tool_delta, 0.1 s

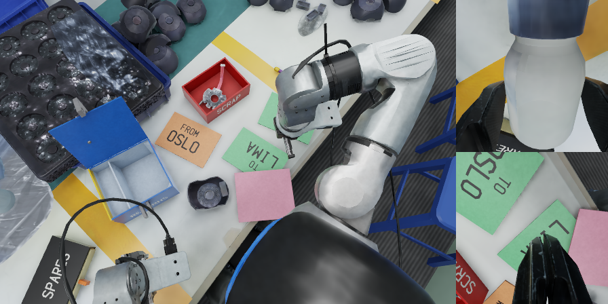R 131 588 227, 13 99 10, 19 7 -98, 0. L -159 610 -56, -4 100 0, 27 1 -96, 55. Camera 690, 0 95 31, 100 0 0

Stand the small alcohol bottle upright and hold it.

R500500500 L506497485500500499485
